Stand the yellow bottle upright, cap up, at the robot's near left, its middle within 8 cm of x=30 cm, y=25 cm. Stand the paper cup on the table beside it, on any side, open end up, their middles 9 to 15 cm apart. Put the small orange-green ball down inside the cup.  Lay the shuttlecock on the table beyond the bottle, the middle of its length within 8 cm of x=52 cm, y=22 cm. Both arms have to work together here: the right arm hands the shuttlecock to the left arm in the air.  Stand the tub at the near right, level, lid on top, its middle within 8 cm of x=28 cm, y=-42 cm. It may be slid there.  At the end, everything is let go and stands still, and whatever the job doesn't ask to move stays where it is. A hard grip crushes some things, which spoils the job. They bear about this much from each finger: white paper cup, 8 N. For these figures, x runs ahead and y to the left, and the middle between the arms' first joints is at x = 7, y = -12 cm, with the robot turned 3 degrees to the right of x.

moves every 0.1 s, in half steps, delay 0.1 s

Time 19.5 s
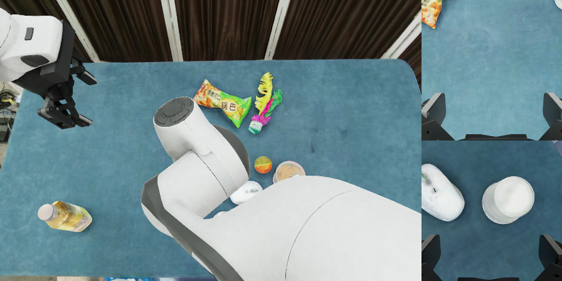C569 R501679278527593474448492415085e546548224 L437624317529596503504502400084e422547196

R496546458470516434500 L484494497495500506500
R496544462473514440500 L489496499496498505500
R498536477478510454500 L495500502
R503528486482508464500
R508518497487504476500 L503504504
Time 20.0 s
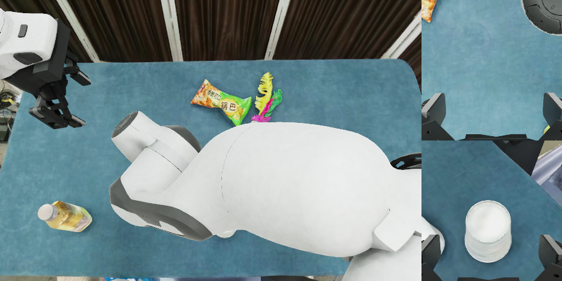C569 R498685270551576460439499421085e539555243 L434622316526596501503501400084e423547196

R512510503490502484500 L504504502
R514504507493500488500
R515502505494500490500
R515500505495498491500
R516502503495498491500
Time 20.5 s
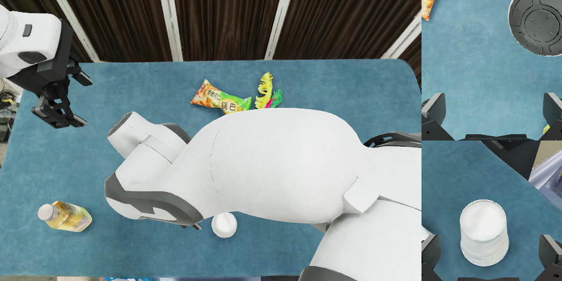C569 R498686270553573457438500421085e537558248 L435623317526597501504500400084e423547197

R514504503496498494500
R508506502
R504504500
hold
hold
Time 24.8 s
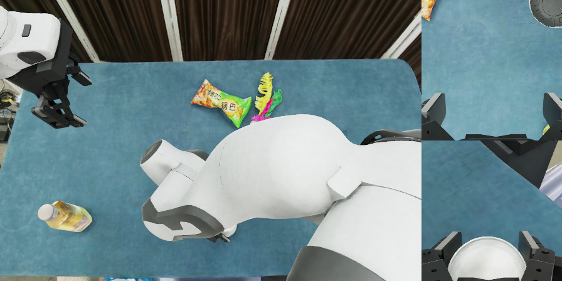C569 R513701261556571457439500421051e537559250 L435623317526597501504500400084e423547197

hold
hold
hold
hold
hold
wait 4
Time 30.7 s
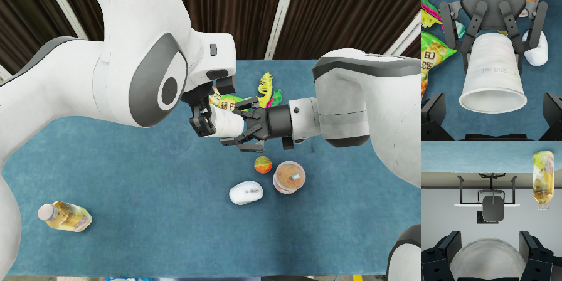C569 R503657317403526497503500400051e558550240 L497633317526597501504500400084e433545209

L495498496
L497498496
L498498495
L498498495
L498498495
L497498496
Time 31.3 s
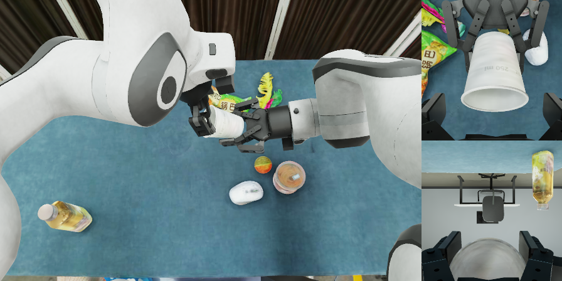C569 R503657317403526497503500400051e558550240 L497633317526597501504500400084e433545210

L499498497
hold
L505510498
L510524498
L518546500
L526570501
L519580507
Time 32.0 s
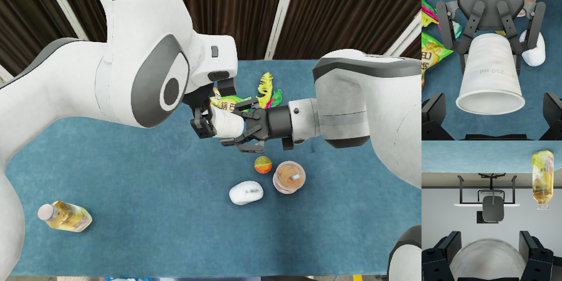C569 R503657317403526497503500400051e558550240 L498636315526597500504498400084e434545211

L509584509
L496576509
L485568508
L483556507505504498500
L480548508505504498500
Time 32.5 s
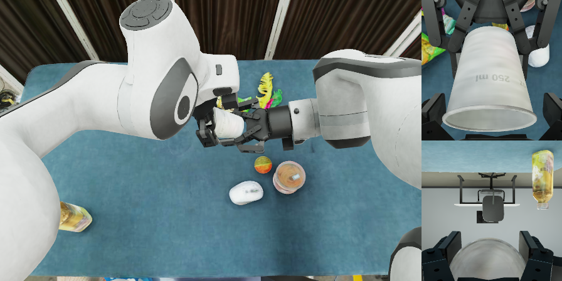C569 R503657316403526497503500400051e558550240 L498648315525597498505497400084e436545215

L484534510507504499500
L490524511507504499500
L495518511507502499500
L497516510507502499500
L497516510507502499500
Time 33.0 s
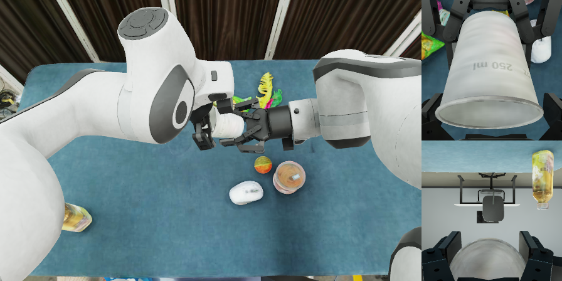C569 R503657316403526497503500400051e558550240 L497650315525597498505497400084e436545216

L496516509505502498500
L497514505
L498510504
L501504503
L504500500
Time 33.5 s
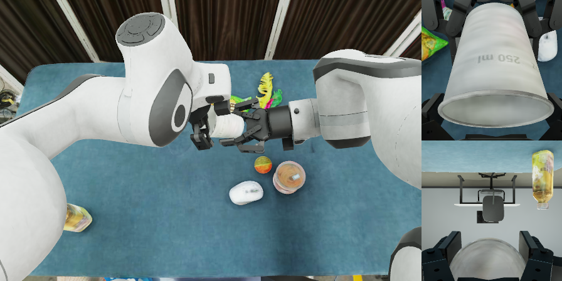C569 R503657316403526497503500400051e558550240 L496652317526597500504499400084e436545216

L504498500
L504498500
hold
hold
hold
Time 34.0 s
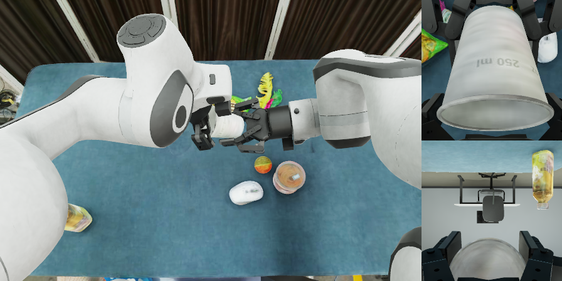C569 R503657316403526497503500400051e558550240 L497652316526597500504500400084e436545216

hold
L500498500500500500484
L500498500500500500484
L500498500500500500488
hold
hold
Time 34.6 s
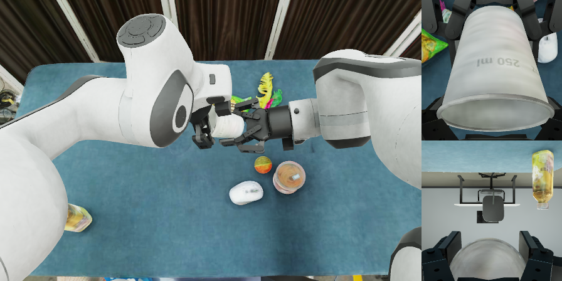C569 R503657317403526497503500400051e558550240 L497652316526597500504500400068e436545216

hold
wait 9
R500500500501500498523
R500500500501500498523
R500500500500500500521
R498498499500498500512
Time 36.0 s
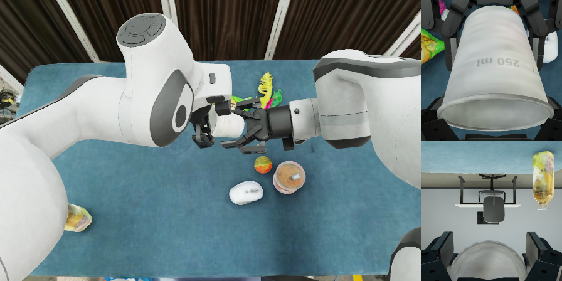C569 R503657317404526497503500400072e558550240 L497652317526597501504500400068e436545216

hold
hold
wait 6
R507496499 L483492498
R516494499 L468484498
R534496499500500496500 L439478488497496505500
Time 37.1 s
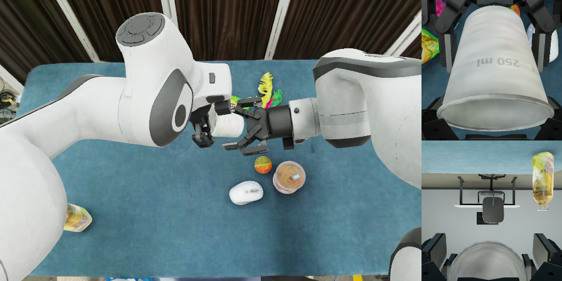C569 R503657317404527496504500400075e559550239 L496652317526597501504499400068e436545215

R550496498500500491500 L414472480496494509500
R557512497501502476500 L395498456490482522500
R558526495500504462500 L387522436482470533500
R553538492501504452500 L386548418477458542500
R545544484503504448500 L390562411475452548500
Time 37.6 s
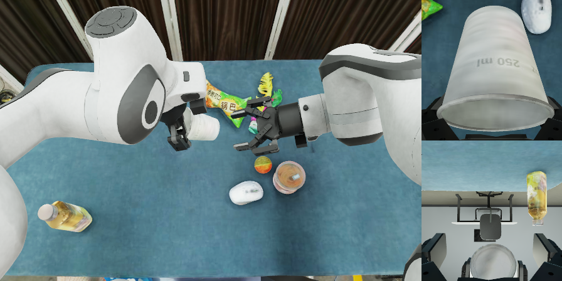C569 R512660317409542495505499400075e560549235 L478652311514599494516492402068e433545210

R539548479502502445500 L392568407473450551500
R536550475503502444500 L391568409473450551500
R536552475503502444500 L391566414475450552500
R538552476504502442500 L390566415475450552500
R541552475504502442500 L391568418474450554500
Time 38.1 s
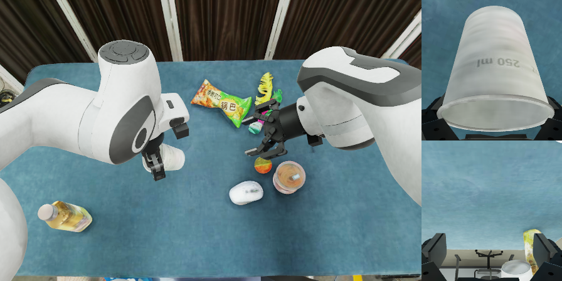C569 R520669315430571496505499400075e560547228 L457664293489596475549484414068e435545209

R541554475503502444500 L392570421472450553500
R543554476503504444500 L394572422472450553500
R543554476503504444500 L393574423471450555500
R544556477503502444500 L396574425472452553500
R543554476503502444500 L400576427472454553500
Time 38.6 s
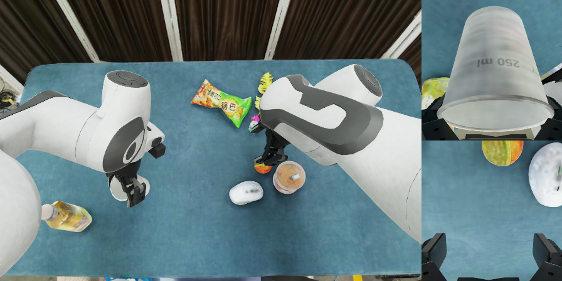C569 R528679313461592497505499400075e558546224 L437676277473583452577489438068e437545219

R542552478504502446500 L422586445477464542500
R539552479505502449500 L441598460482472533500
R536548482503504457500 L466600483490484522500
R532546484502504463500 L484602501496492513500
R527538491501504474500 L494584513500498509500
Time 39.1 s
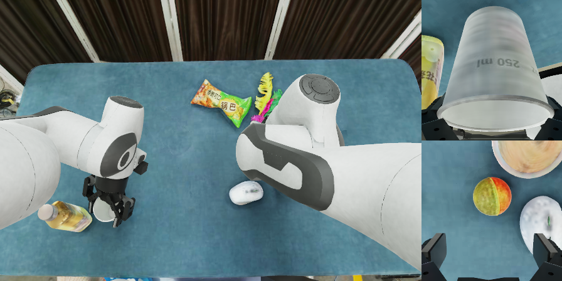C569 R534685310493600499505499400075e556546224 L426691267469571437588497453068e437548235

R522532495502504483500 L498566519504500506500
R515524496501502489500 L497544521505500504500
R512520497 L497528521505500504500
R508518497 L495520520505500504500
R506516496 L495516520506500505500
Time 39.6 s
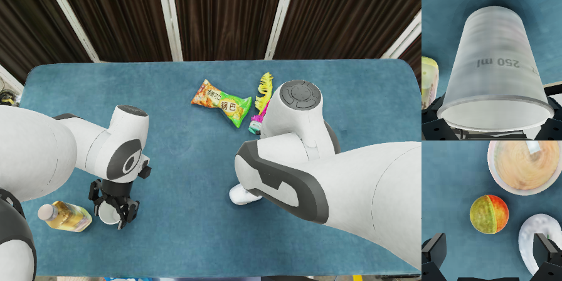C569 R536687309500600500504500400075e556546226 L426697267468570436588497453068e437551244

R506516496 L494516517506500505500
R506516496 L495516515505500504500
R506514496 L497514512
R504510497 L498510508
R501506498 L500506504
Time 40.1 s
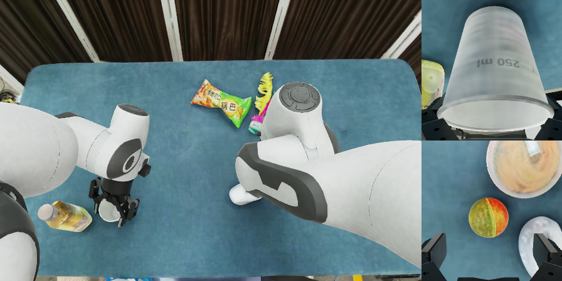C569 R537689309501600500504500400075e556546227 L426699269467571437589500454068e437552246

hold
hold
hold
hold
hold
L500498500500502500516
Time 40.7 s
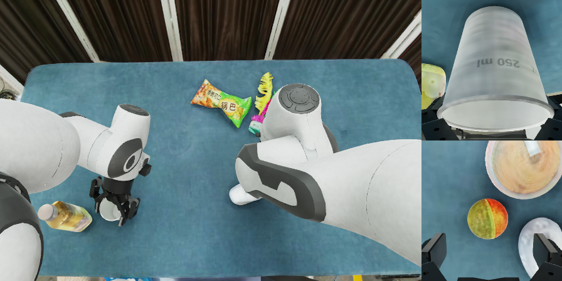C569 R537690309501600500504500400075e555547228 L426699269467570437589500454068e437552247

L500498500500502500516
L500498500500502500513
hold
hold
hold
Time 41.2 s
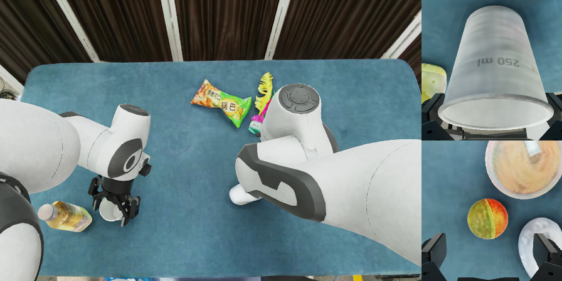C569 R537689309501600500504500400075e555547228 L426699269466570438588500453084e437552246

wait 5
R502510501 L504486506
R502522501 L507476512
R501546503 L516454528
R503568504499500502500 L522434537
R503580504 L528422543
R503584504 L535418542
R502572505 L533432529495498496500
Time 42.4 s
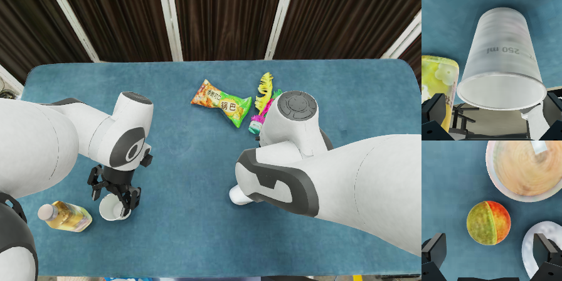C569 R537697309500600501504501400075e554548233 L427690277464571440588503452084e438550243

R502560505 L529448518495498496500
R500540509 L522468506494498495500
R499524511 L517482497492498494500
R498514513 L515490492492496494500
R498510513 L514492489492496494500
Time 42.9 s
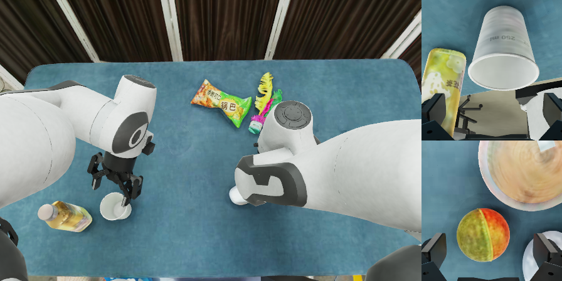C569 R537703308501600500504500400075e553551240 L429685280464572440588504452084e438549239

R499510511 L514492489492498494500
R500512509 L513492491492498494500
R500512509 L512494494494498495500
R501510507 L508496497
R500508504
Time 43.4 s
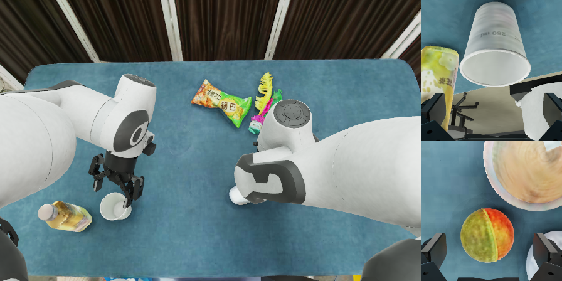C569 R537704309500600500503500400075e552551241 L431684279466571438588501453084e438549239

R499504502
hold
L497502501
R500496500
R501496498
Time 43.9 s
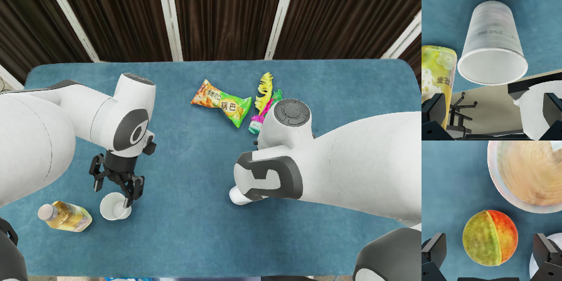C569 R537705310500600499504499400075e552552243 L431683279467571437588500453084e438549240

R501496498
R499496497
R499496497
R499496497
R499496497
R499496497500500500460 L500502500500500500469
R499496497500500500460 L500502500500500500469
R499496497500500500460 L500502500500500500473
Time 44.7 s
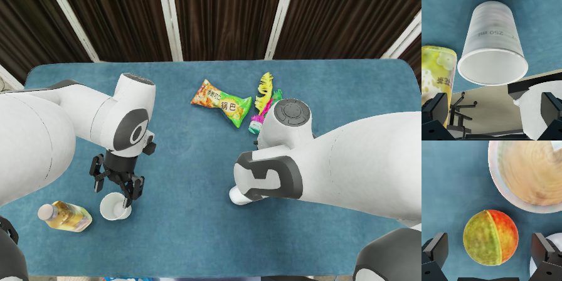C569 R537705310500600500504500400063e552552243 L431684279467571437588500453072e438549240

R499498497500500500460 L499502502502500501482
R500498496500500500460 L499500502502500501491
R501498498500500500460
R499500497500500500460
R499502497500500500460
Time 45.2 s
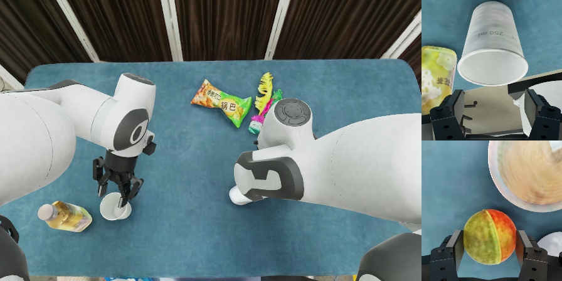C569 R537704310500600500504500400045e552551242 L431684279467571437588500453053e438549240

R499502497
R499502497
R501500498
hold
R500484500 L497496510504504495500
R500468500 L497490521507508490500
R495434497 L491476547516518477500
R488406492 L486462569524526465500
R455402478 L480448586531532455500
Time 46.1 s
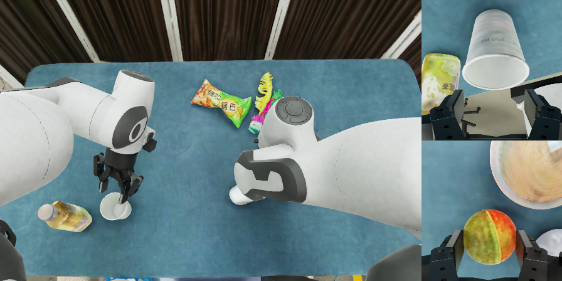C569 R536699310500600500504500400045e553550237 L431683285469576443585495448053e438549237

R423408467 L477440593534534448500
R381432451 L476440591533536445500
R354452438 L475444588534538443500
R343468435 L470456581534538443500
R342474437496506498490 L464466574534540443500
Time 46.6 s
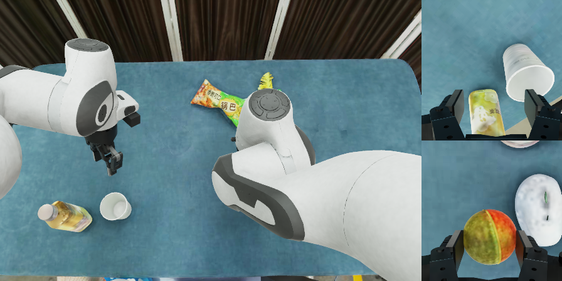C569 R515686303499600502506502400045e552546224 L426672303487593465568483428053e434546227

R344474442496506498490 L454478567535540446500
R344472451496506498490 L446486561535540446500
R342470454497506496490 L439492557535540446500
R340472458495506496490 L435496555535540446500
R338476459495506496490 L430498557536540449500
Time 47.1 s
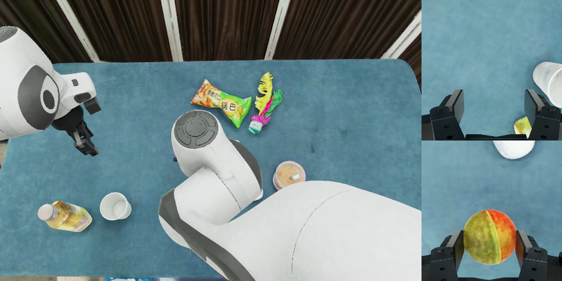C569 R488681292498600502506502400045e548546221 L418669313512598484545480413053e431545224

R337482461495504496490 L428504561536540449500
R337488465495504496490 L429508563535540450500
R337494465496504494490 L429510563533540451500
R338506468496504494490 L437510556526538455500
R335516469497504492490 L443508553525534459500
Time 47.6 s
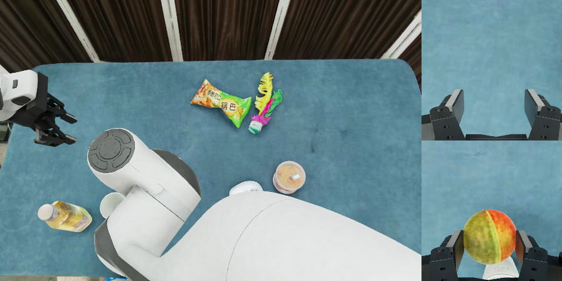C569 R455675280497600501505502400045e539549226 L403668323544590501517493402053e425548233

R351526477497504492490 L458508544518528468500
R366532484497504492490 L472506535513520477500
R400532496499506493490 L486504524507514486500
R428528507499506493490 L497500514505510489500
R459520516501506494490 L501496507503506493500
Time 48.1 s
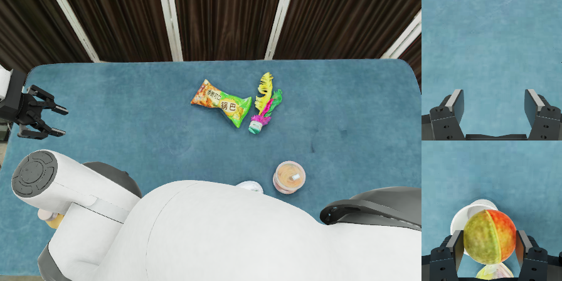C569 R433678273497600500505500400045e529554234 L397669328555584502506499400053e421552243

R479512521501504494490 L503496504503504495500
R491506522501504494490 L501496503503504495500
R497504521503504493490 L502496501501504494500
R499504520503504493490
R499504520503504493490
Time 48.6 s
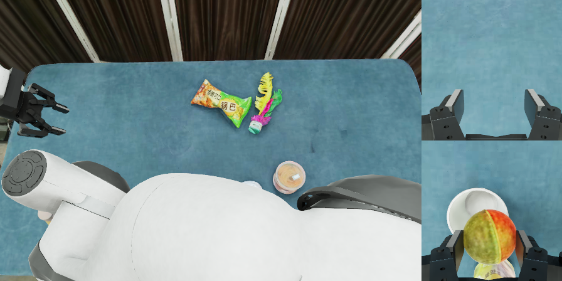C569 R430679273498600499505499400045e526557237 L398669329557582502504500400053e421552245

R498506517503502495490
R498506513
R498506508
hold
hold
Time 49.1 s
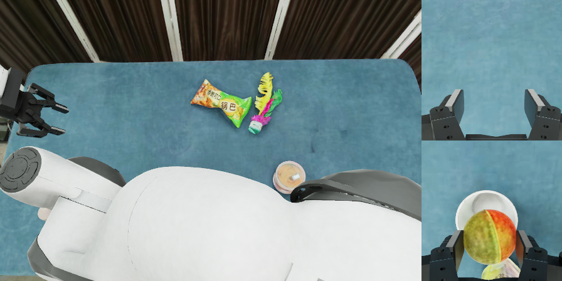C569 R430680276500600500503500400045e525558238 L398669329557582502503500400053e420553246

R500496496
R502496496
R501496498
R503496499
R504496500
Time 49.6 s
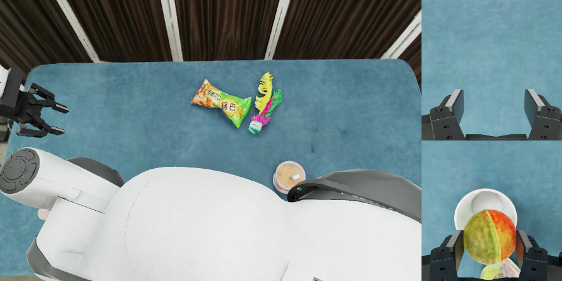C569 R429680275500600500504500400045e524558238 L398669329557582502503500400053e420553246

R504496500
R504496500
R503496499
R504510500
R505524503
R507544503
R505562504
R501568503
R495566502
R493550501
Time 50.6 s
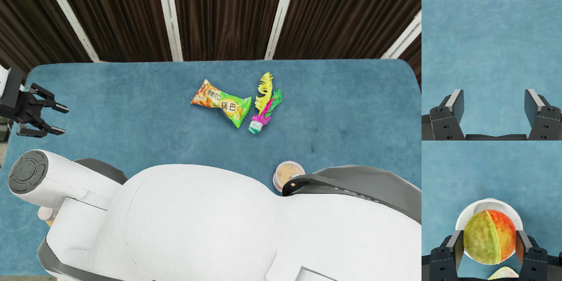C569 R431687276502600500504500400045e523559240 L398669329557582502503500400053e420553246

R491532500
R489518499
R489512499
R489510499
R491510500
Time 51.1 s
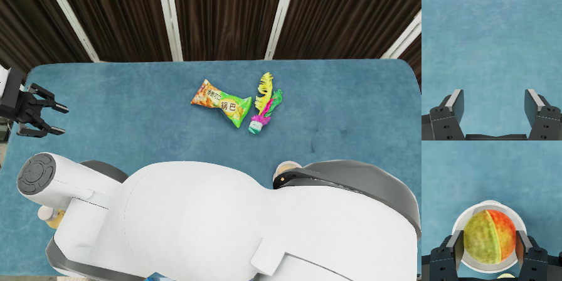C569 R431689276502600500504500400045e522561241 L398669329557582502503500400053e420553246

R496510500
R500508500
R500504500
hold
hold
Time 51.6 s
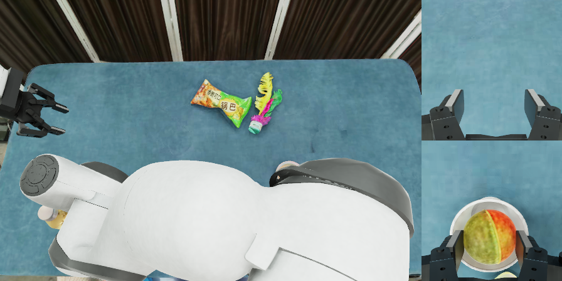C569 R430691276500600500504500400045e521562242 L398669329557582502503500400053e421553246

hold
hold
R502498501500500500514
R502498501500500500511
R502498501500500500511
R502498501500500500506
